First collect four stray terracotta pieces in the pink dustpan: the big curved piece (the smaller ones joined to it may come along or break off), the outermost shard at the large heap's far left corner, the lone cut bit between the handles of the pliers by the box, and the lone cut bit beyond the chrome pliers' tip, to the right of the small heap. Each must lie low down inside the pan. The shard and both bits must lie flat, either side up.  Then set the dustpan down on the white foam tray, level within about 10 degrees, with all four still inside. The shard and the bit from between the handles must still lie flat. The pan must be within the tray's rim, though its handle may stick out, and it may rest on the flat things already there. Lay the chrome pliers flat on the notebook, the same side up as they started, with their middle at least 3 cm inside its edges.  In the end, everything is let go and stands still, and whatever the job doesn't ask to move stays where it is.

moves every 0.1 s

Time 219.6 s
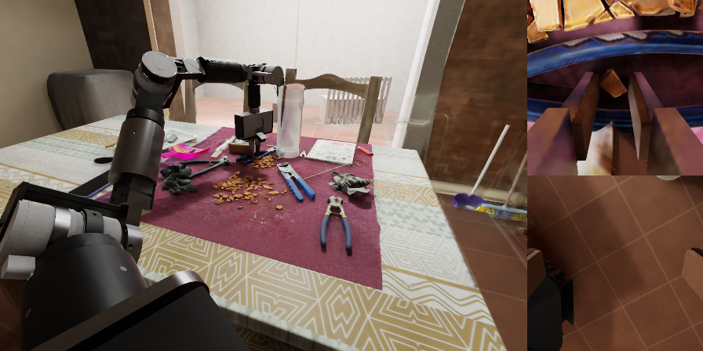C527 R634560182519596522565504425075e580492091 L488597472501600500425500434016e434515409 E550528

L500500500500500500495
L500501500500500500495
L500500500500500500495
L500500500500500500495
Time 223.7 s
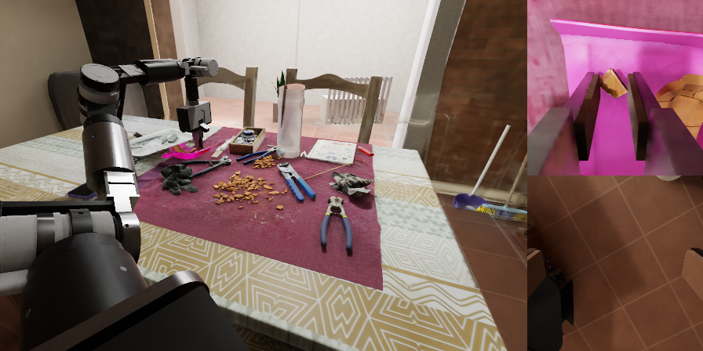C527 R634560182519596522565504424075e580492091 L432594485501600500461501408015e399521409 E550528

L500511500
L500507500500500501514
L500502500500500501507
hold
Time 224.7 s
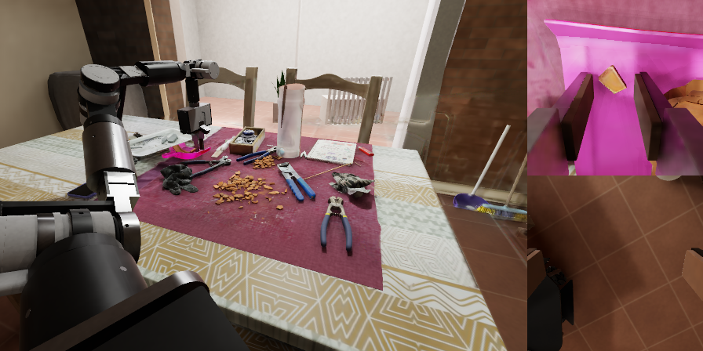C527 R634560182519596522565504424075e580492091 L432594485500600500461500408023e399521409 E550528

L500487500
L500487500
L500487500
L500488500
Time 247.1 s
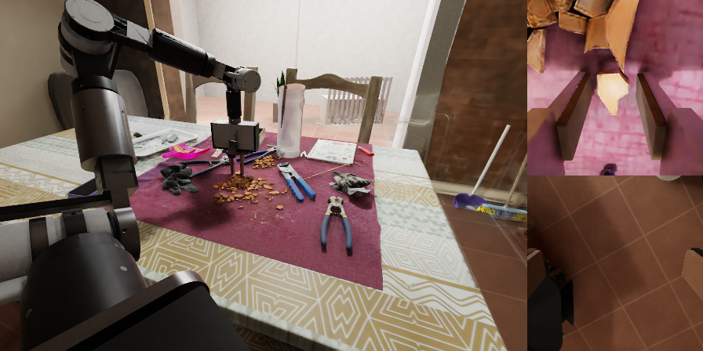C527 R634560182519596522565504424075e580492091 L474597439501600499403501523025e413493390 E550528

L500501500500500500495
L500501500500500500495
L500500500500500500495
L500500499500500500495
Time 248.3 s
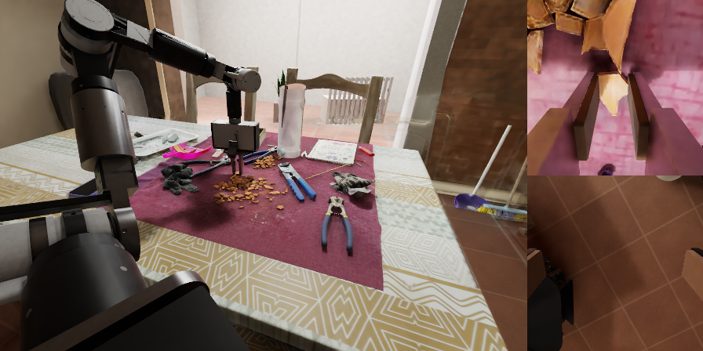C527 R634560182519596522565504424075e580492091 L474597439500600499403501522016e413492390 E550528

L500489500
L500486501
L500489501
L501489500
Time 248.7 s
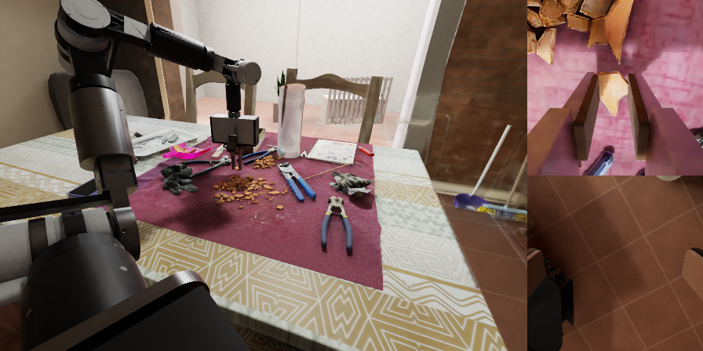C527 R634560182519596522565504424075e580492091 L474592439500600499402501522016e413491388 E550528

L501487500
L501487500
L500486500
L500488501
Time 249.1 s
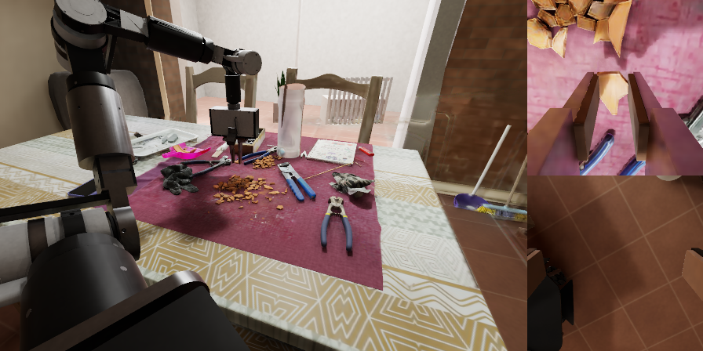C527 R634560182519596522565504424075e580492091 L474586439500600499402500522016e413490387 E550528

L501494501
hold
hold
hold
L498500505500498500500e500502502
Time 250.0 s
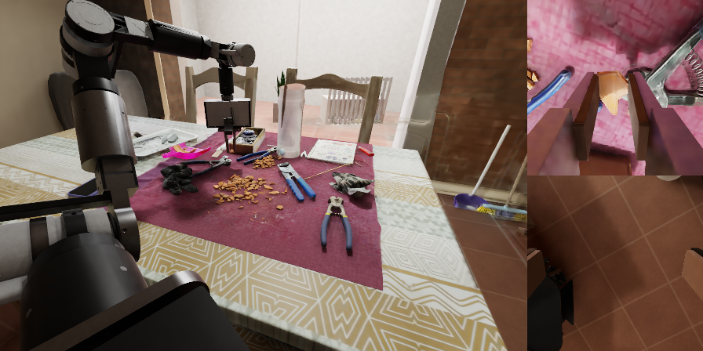C527 R634560182519596522565504424075e580492091 L466583456502600500401502488016e413495392 E550528

L460498556500463499500e499521521
L451500555499460500500e499523521
L445501550499460500500e499524521
L443503543500462500500e497523519
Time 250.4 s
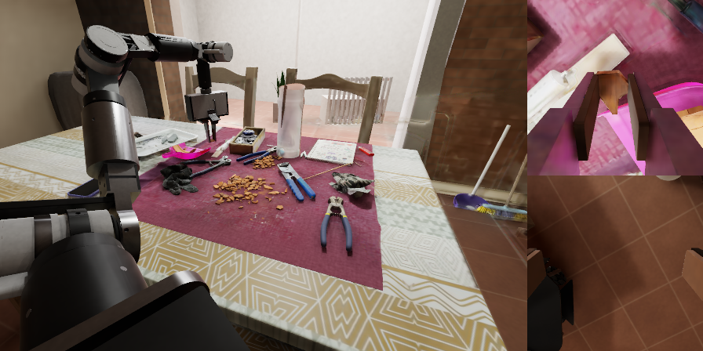C527 R634560182519596522565504424075e580492091 L444582479502600500426502433016e412504401 E550528

L445503534499465501500e497522516
L450503525499470501500e498520514
L462503517500477501500e497514509
L478502508500487501500e498508505
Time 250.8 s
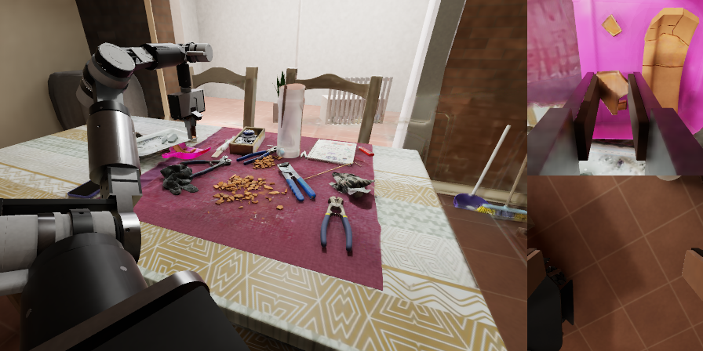C527 R634560182519596522565504424075e580492091 L425583488501600500459500409016e411512406 E550528

L492501503500496500500e499503502
hold
hold
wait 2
L500514500e495502500
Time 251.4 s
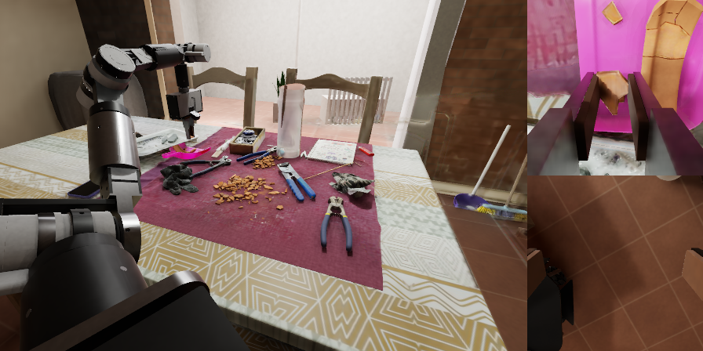C527 R634560182519596522565504424075e580492091 L424584489501600500460501408016e410513407 E550528

L501539499e486507502
L501542497e485508502
L500519497e494504501
L500503499
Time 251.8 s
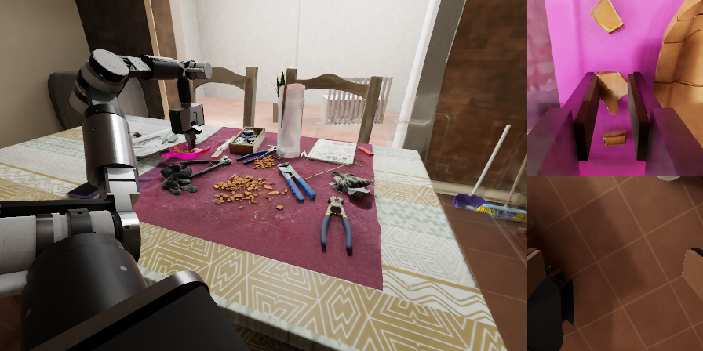C527 R634560182519596522565504424075e580492091 L424596488501600500461500408016e406514407 E550528

hold
hold
hold
L500500500500500500514
L500500500500500500507
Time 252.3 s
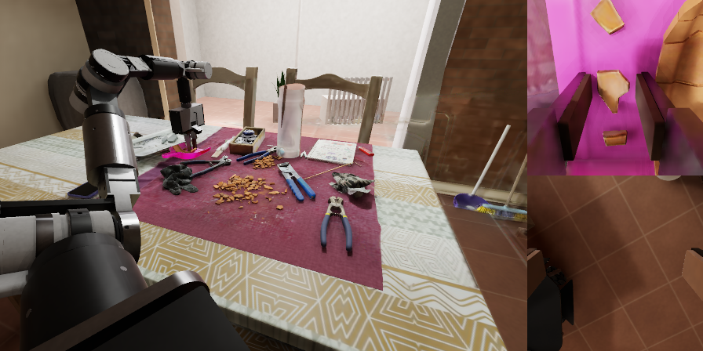C527 R634560182519596522565504424075e580492091 L424596488501600500461500408025e406514407 E550528

hold
hold
hold
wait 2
L500494501
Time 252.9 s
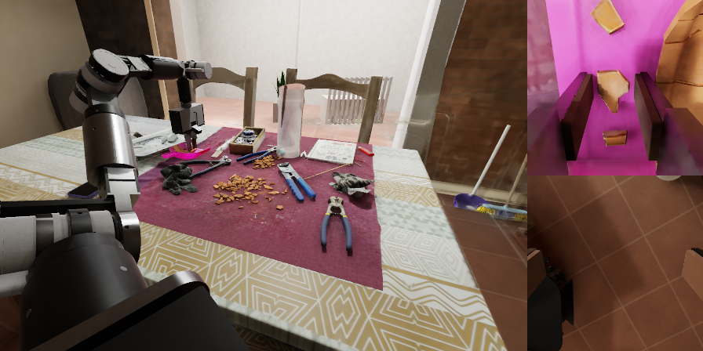C527 R634560182519596522565504424075e580492091 L424595488501600500461500408023e406514407 E550528

L501488501
L501488501
L500488501500501501509
L500488501500501501509
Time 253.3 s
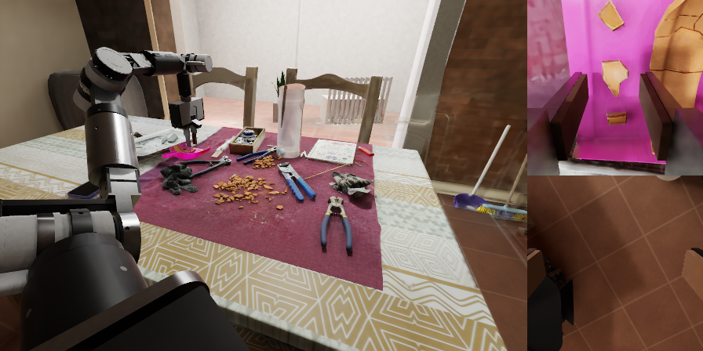C527 R634560182519596522565504424075e580492091 L424590489500600500460500408030e408513407 E550528

L501487501
L501490500
L500490500500500500514
L500487500500500500514
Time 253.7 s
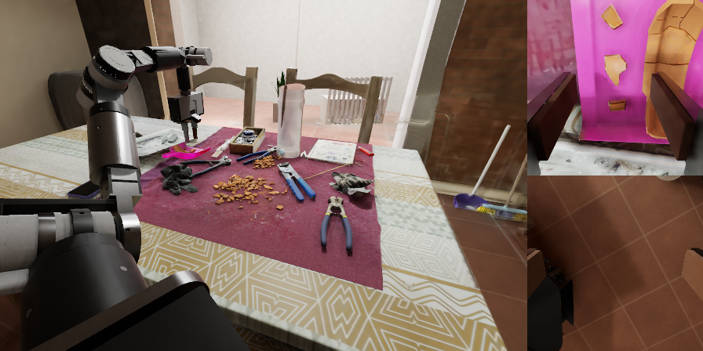C527 R634560182519596522565504424075e580492091 L424585489500600500460500408044e410513407 E550528

L500491501
L500497501
hold
hold
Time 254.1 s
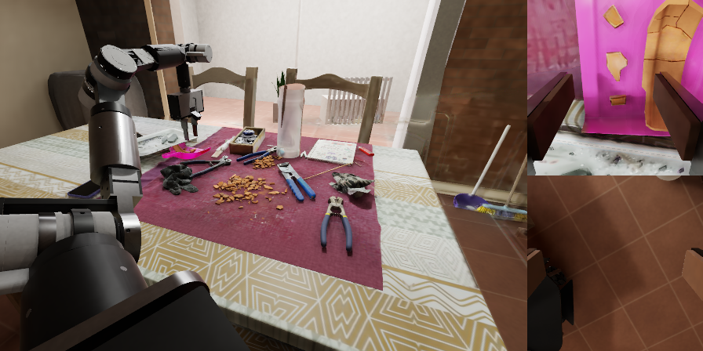C527 R634560182519596522565504424075e580492091 L424583489500600500460500408046e411512407 E550528

hold
L500500500e498499499
L499498500501498500500e497497497
L498497500502494500500e495493494
L498495500503492501500e494491493
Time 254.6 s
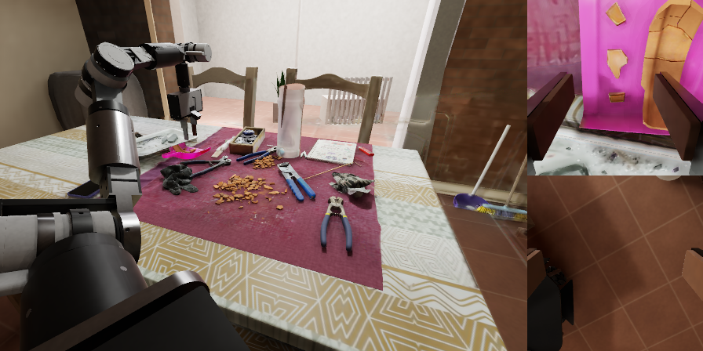C527 R634560182519596522565504424075e580492091 L424582489499600502466502406046e410511405 E550528

L497494499504490501500e493489491
L496493498504487500500e492486489
L495492498505486500500e491486488
L494492497506485500500e488485485
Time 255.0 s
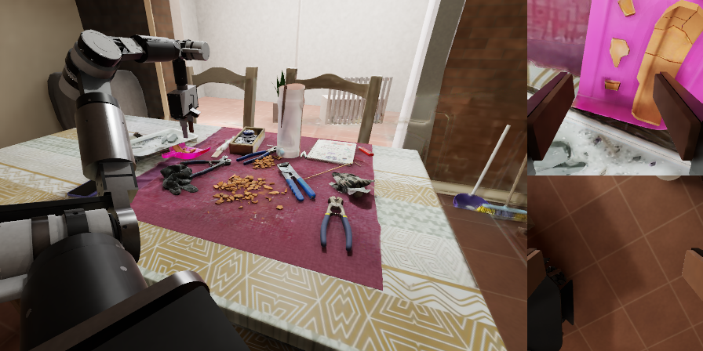C527 R634560182519596522565504424075e580492091 L422579488497600509486509401046e406505400 E550528

L493492495505482499500e487485484
L492493494506481497500e486485483
L491494493506481497500e484484480
L491494491506480496500e483485480
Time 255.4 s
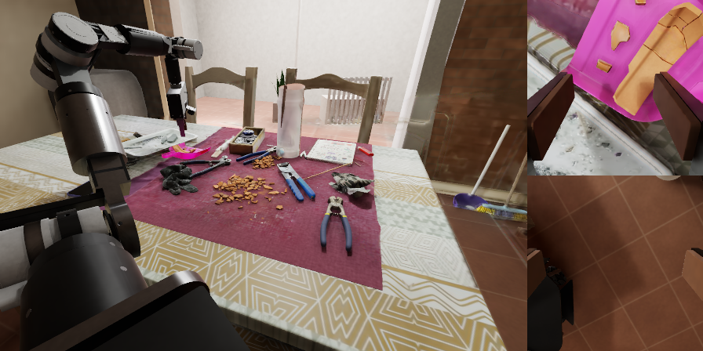C527 R634560182519596522565504424075e580492091 L418577486497598517517518403046e400498392 E550528

L491496490506479495500e481486478
L490497487505479494500e480487477
L491499486505480493500e479488476
L492500484505480492500e478490475
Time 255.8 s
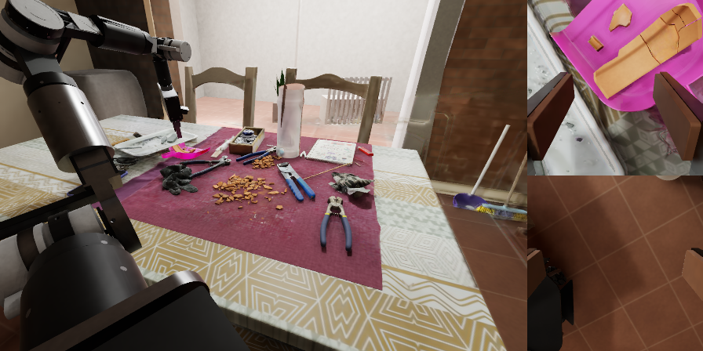C527 R634560182519596522565504424075e580492091 L414576480500597525549522416046e391492382 E550528

L493502483504480491500e478492475
L494503482503481490500e479494477
L496504482503482490500e479495477
L497505482502483490500e480497478
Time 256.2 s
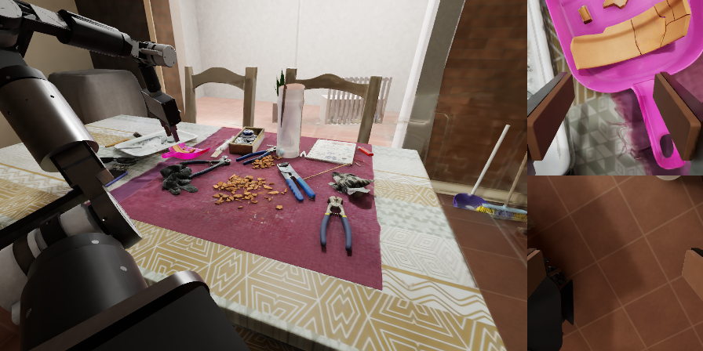C527 R634560182519596522565504424075e580492091 L412578473506595531575516436046e382489372 E550528

L498506482501484490500e482498480
L500506483501485491500e483500482
L501505484501488492500e484501484
L502504487500490493500e487501486
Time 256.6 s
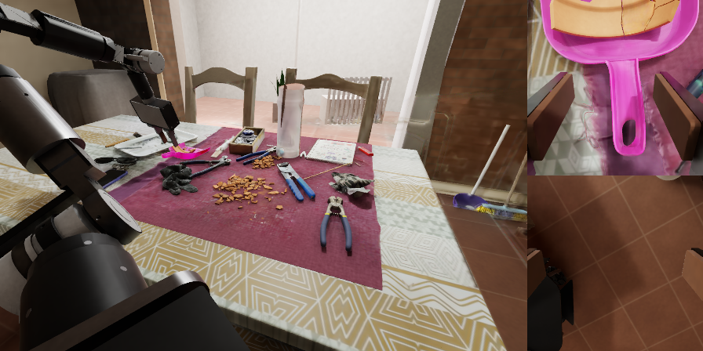C527 R634560182519596522565504424075e580492091 L412581466512593534588506454046e375489364 E550528

L502504489500492494500e490501490
L501503492500495495500e493501492
L500501496500497497500e496501496
Le499501499
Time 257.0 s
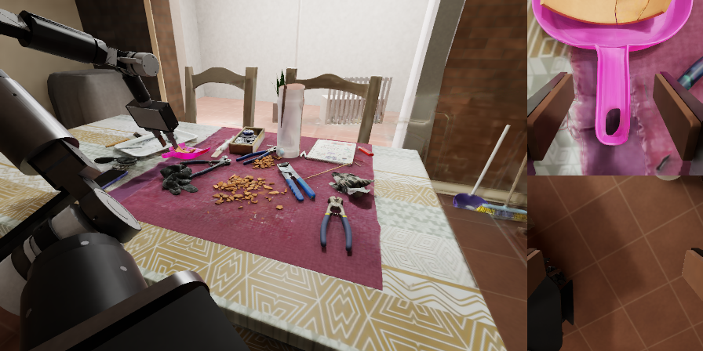C527 R634560182519596522565504424075e580492091 L412582463515593535592500460046e372489361 E550528

hold
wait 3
L501506501
L501512503
L500509502
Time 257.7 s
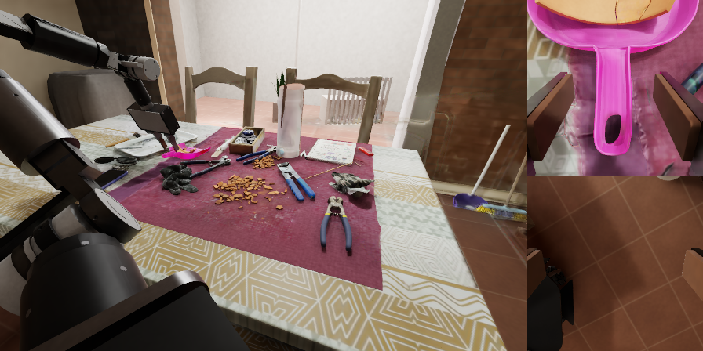C527 R634560182519596522565504424075e580492091 L412584464515592535592500460046e373490362 E550528

L501508501499499500495
L501512503500499500495
L501514503
L501508501
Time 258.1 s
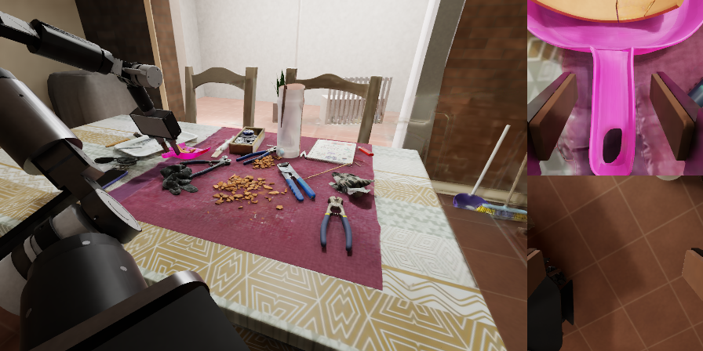C527 R634560182519596522565504424075e580492091 L413589465515592535592500461042e374490365 E550528

L501507502
L501510503
L500508502
L500503500499500501460
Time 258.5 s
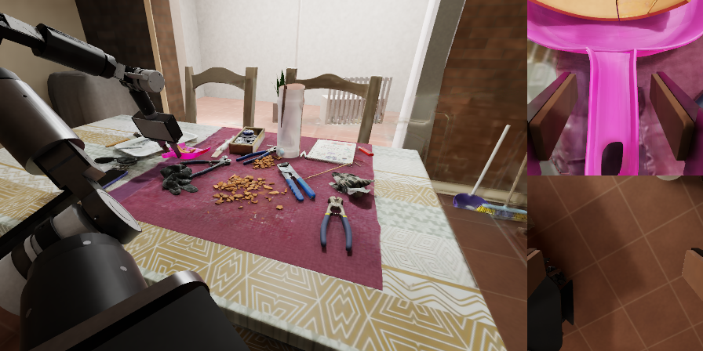C527 R634560182519596522565504424075e580492091 L413592465515593535592500461033e374491366 E550528

L500501500499500501460
L500500500500500500477
L500500500500500500477
L500501500500500500477
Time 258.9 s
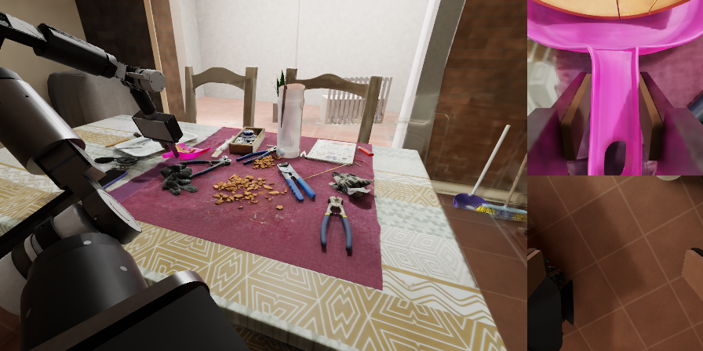C527 R634560182519596522565504424075e580492091 L413592465514593535592501461024e375491367 E550528

L500494500
L500488500
L501487501
L501487502502500499490
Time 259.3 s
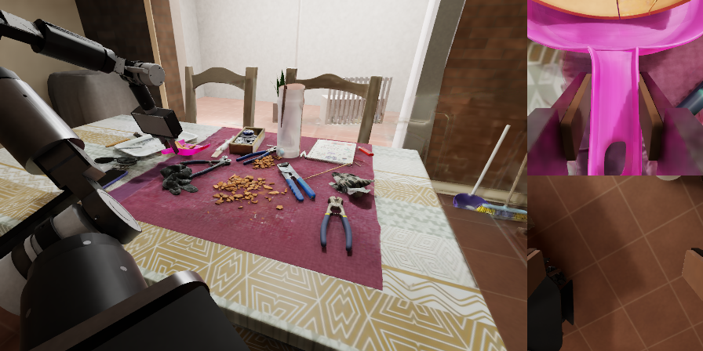C527 R634560182519596522565504424075e580492091 L413587466514593535592501461024e374490365 E550528

L502487504503500499490
L502487505502501499490
L502488505502500499490
L501494503e504496496
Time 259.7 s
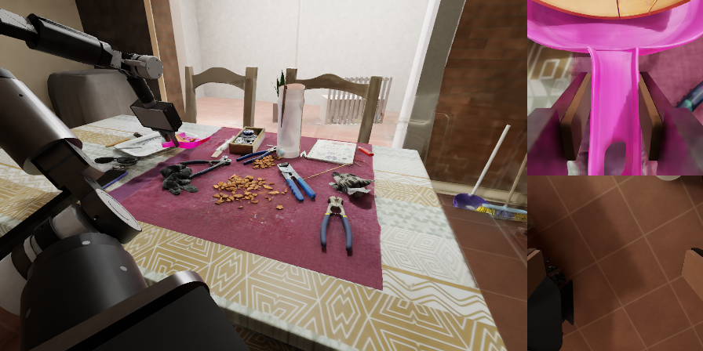C527 R634560182519596522565504424075e580492091 L414582467516591538592501461024e374490364 E550528

hold
hold
hold
hold
L499499502e501500501
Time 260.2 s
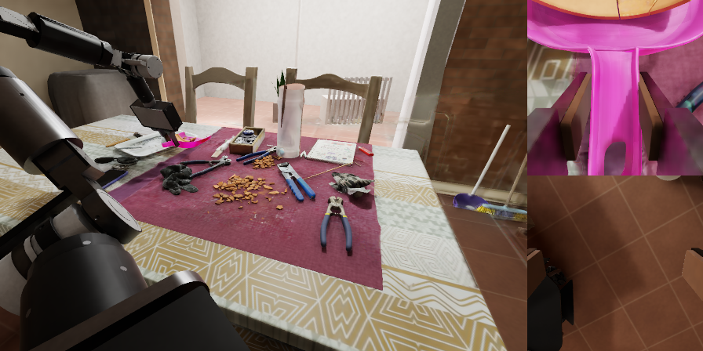C527 R634560182519596522565504424075e580492091 L414582468516591538592501461024e375489364 E550528

L497496510500496501490e506500506
L494494519499491502490e514499514
L493492527499487503490e521500520
L493489534500484504490e526501526
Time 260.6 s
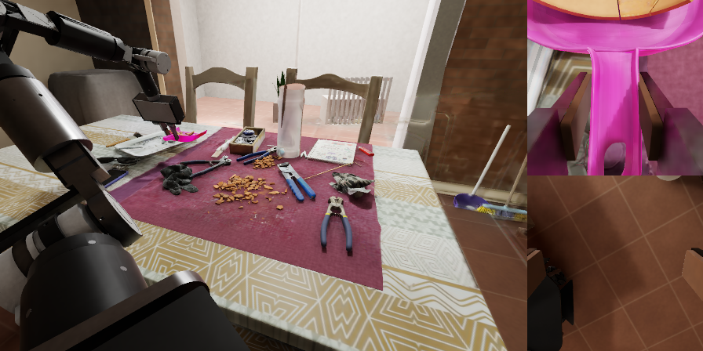C527 R634560182519596522565504424075e580492091 L411578477506592539597504477024e382489371 E550528

L494489538500481504490e531504530
L495490540500479504490e534508535
L497491540500477503490e536512536
L499494539501474502490e537517538
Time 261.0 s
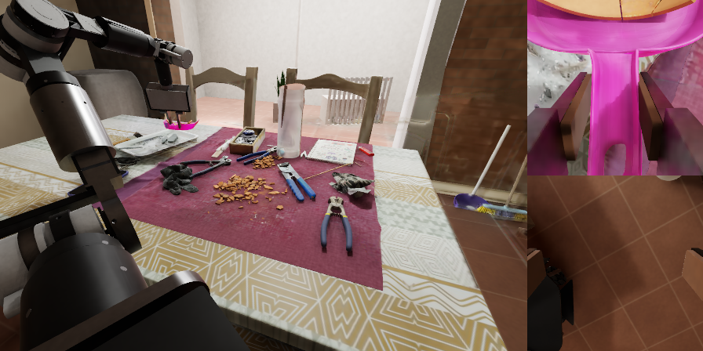C527 R634560182519596522565504424075e580492091 L409573495488592538599508512024e396493386 E550528

L500499536502474501490e535521536
L500503532502474500490e533525535
L499507527503473499490e531528533
L497511522503473499490e527530530
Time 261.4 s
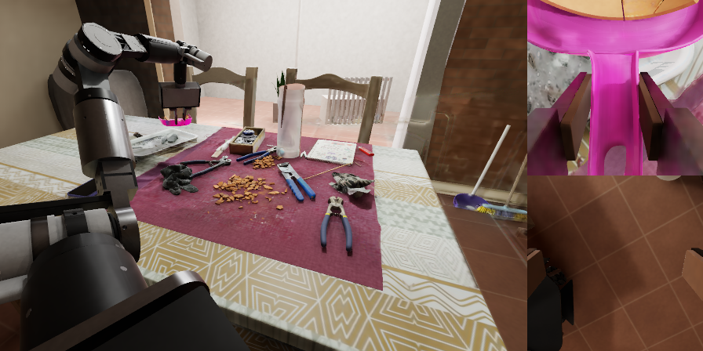C527 R634560182519596522565504424075e580492091 L408574508473590533585506553024e410504400 E550528

L495514516502475499490e524531527
L494516512503477499490e520530523
L493515508503479499490e515527519
L494514505502483499490e512524515
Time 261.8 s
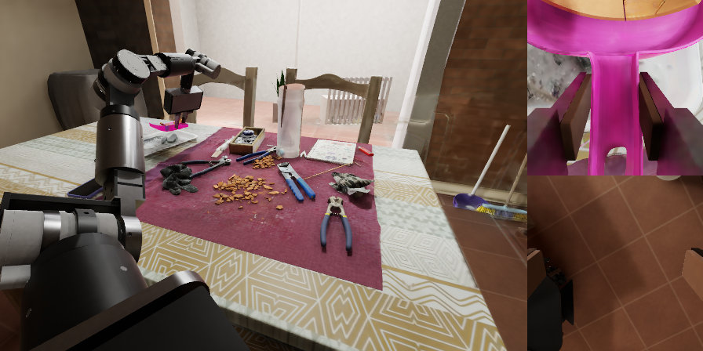C527 R634560182519596522565504424075e580492091 L405579512464590526562501579024e417515410 E550528

L495511503501488499490e509518511
L497507501500493499490e505510506
L499503500e501504502
hold
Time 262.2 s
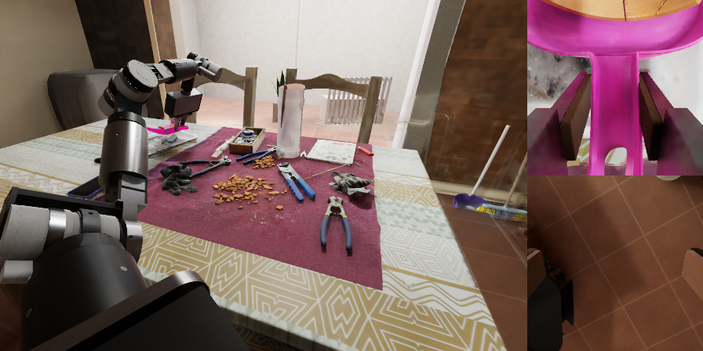C527 R634560182519596522565504424075e580492091 L404582513463590523554501584024e419520412 E550528

hold
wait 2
L499508498499500499490e493500499
L497522493497500495490e483502499
L497523492497500494490e482502499
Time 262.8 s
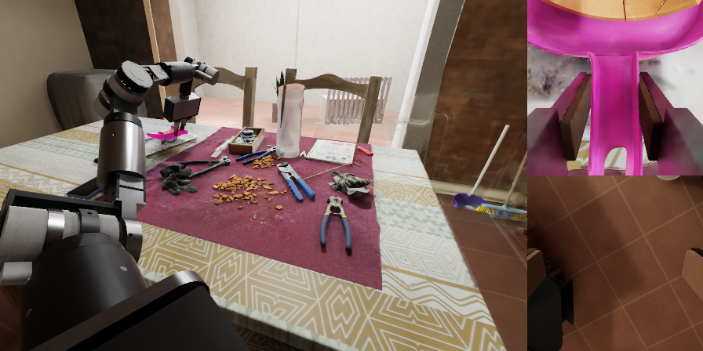C527 R634560182519596522565504424075e580492091 L403588511467592521554500584024e416521412 E550528

L499510496e492501499
hold
hold
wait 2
L500500500500500500514
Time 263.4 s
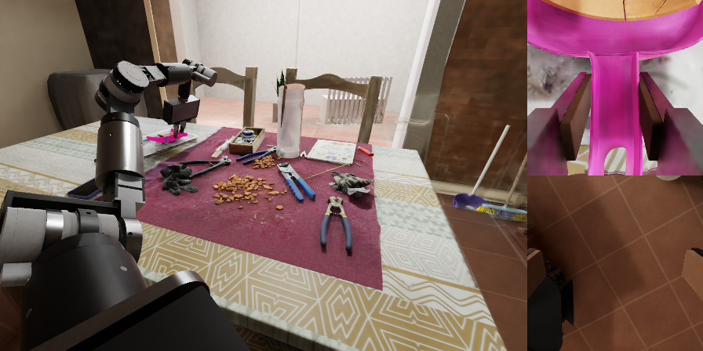C527 R634560182519596522565504424075e580492091 L403589510468593520554500584027e414521412 E550528

L500500500500500500513
L500500500500500500506
hold
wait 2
L503495499
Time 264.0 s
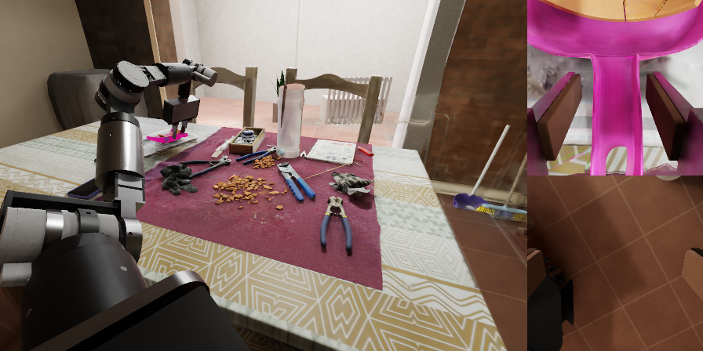C527 R634560182519596522565504424075e580492091 L403588510468593520554500584037e414521412 E550528

L505490498
L504491498500501501500
L504491498499501501514
L505489497499500500514
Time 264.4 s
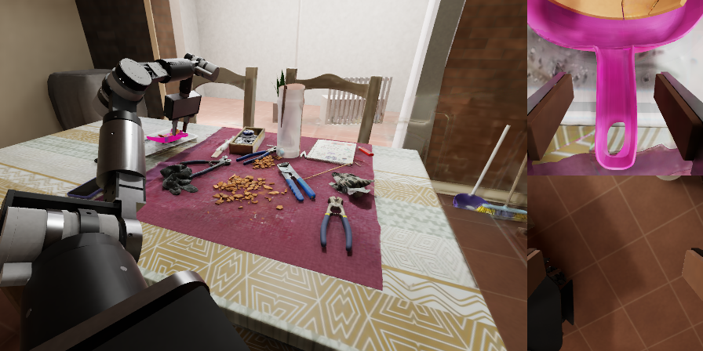C527 R634560182519596522565504424075e580492091 L405584509468593520554501584049e416519411 E550528

L504489494500500500514
L503490492501500500511
L502490492
L501491493
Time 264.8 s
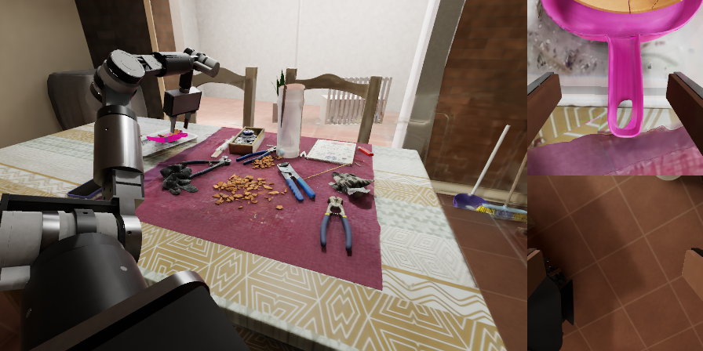C527 R634560182519596522565504424075e580492091 L406580506468592520554501584061e414514408 E550528

L501492492
L501492490
L501491490
L501491489
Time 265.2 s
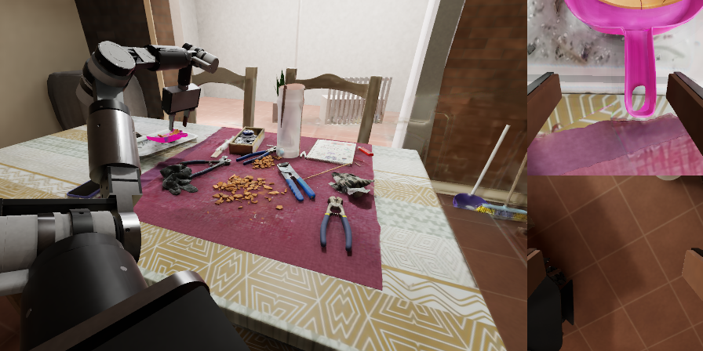C527 R634560182519596522565504424075e580492091 L407576501468592520554501584061e411510405 E550528

L501491489
L500491490
L500495494
L501495494500500500506
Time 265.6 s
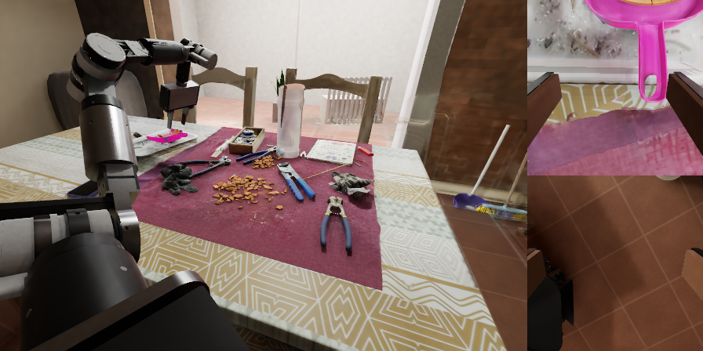C527 R634560182519596522565504424075e580492091 L407573498468593520554501584063e408506402 E550528

L501492490500500500506
L500491489
L500493491
L500496496
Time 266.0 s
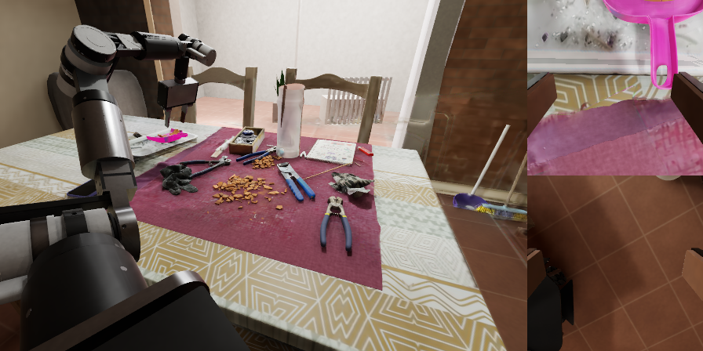C527 R634560182519596522565504424075e580492091 L407570494468593520554501584066e406503399 E550528

hold
hold
hold
L511498499500502500500e504499499
L542490496503506500500e513492495
